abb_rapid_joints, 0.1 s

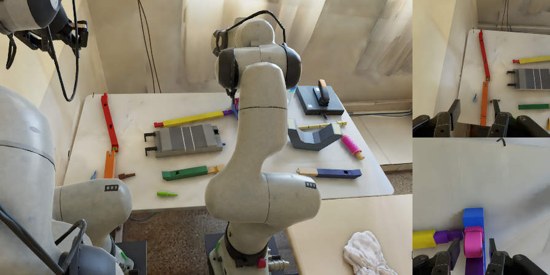R joints -6 52 -6 -71 0 107 -14, 668 -329 58, -27 -4 -96, 8 -100 2, 43. L joints 10 -63 -4 -139 -5 101 2, 312 223 530, 42 4 -90, 9 -100 0, 48. Camera -317 -1 922, 66 -13 -74, -12 -99 7
T_ROB_R: MoveAbsJ [-5.6,52.3,-5.7,-70.6,-0.2,106.8,-13.9], vmax, fine, tool0;
T_ROB_R: g_MoveTo 43.2;
T_ROB_L: MoveAbsJ [9.7,-62.7,-4.1,-139.1,-4.5,101.2,2.2], vmax, fine, tool0;
T_ROB_L: g_MoveTo 47.6;

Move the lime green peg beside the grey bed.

T_ROB_R: MoveAbsJ [-5.6,52.0,-5.7,-70.9,-0.2,106.6,-14.0], vmax, fine, tool0;
T_ROB_R: g_MoveTo 42.7;
T_ROB_L: g_MoveTo 47.7;
